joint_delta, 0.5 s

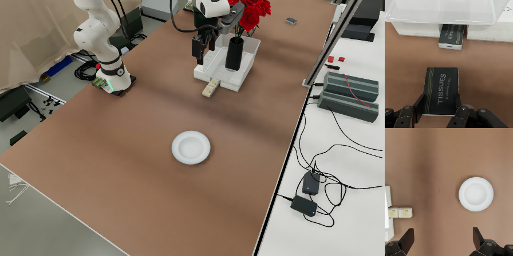R joints 7 4 -13 -93 1 98 -5, 586 -579 426, 3 -1 -100, 0 -100 1, 88. L joints 20 41 -50 -130 -25 175 91, 493 183 51, 6 -56 -83, -99 -13 2, 49. Camera 855 -1141 872, -30 50 -81, 87 49 -2

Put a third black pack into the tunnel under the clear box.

R500500500500500500500499 L401572550588535485512501
